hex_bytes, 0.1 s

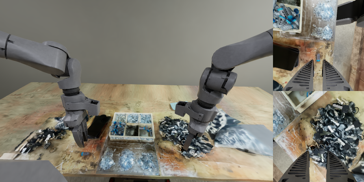R 249 495 310, 0 100 0, 64 0 77, 58. L -244 472 298, 1 97 -23, 3 -23 -97, 28. Base. Camera 552, 0 54 84, 100 0 0

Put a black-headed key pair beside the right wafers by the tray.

80080080080080080084E8018047E0800800800C00800800800
